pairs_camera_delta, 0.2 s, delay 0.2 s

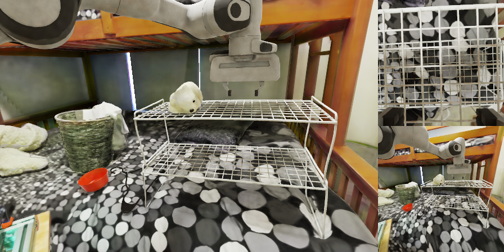R 167 -104 619, 5 95 31, 94 5 -33, 70. Camera 491, -4 -95 -30

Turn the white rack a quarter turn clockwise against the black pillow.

position x=+3 y=+12 z=+10 rotation rx=-0.8 ry=-2.6 rz=-0.1 grip=+3
